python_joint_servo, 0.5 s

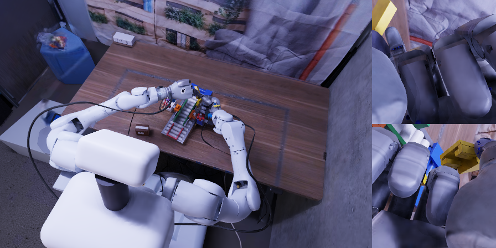R joints -40 -34 -19 -114 69 -50 -25, 597 -26 186, 25 96 -15, -47 26 84, 26, tips -49 -146 239, -47 -183 240, -19 -136 143, 4 -133 146, 21 -137 140. L joints 29 47 41 -119 89 -17 -9, 581 10 220, 82 11 -56, 43 -77 47, 24, tips -80 149 215, -79 182 216, -35 142 113, -14 142 110, 7 145 107. Camera -170 -242 1221, 48 18 -86, 34 -94 0
right.servo_j([-0.698, -0.589, -0.339, -1.984, 1.201, -0.870, -0.431])
right.gripper.move(0.026)
right.move_thumb(-0.049, -0.146, 0.239)
right.move_index(-0.047, -0.183, 0.240)
right.move_middle(-0.019, -0.136, 0.143)
right.move_ring(0.004, -0.133, 0.146)
right.move_little(0.021, -0.137, 0.140)
left.servo_j([0.512, 0.823, 0.720, -2.076, 1.559, -0.304, -0.161])
left.gripper.move(0.024)
left.move_thumb(-0.080, 0.149, 0.215)
left.move_index(-0.079, 0.182, 0.216)
left.move_middle(-0.035, 0.142, 0.113)
left.move_ring(-0.014, 0.142, 0.110)
left.move_little(0.007, 0.145, 0.107)

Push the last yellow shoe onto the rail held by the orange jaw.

right.gripper.move(0.000)
right.move_middle(-0.019, -0.135, 0.144)
left.servo_j([0.434, 0.721, 0.777, -1.931, 1.595, -0.321, -0.117])
left.gripper.move(0.027)
left.move_middle(-0.035, 0.142, 0.114)
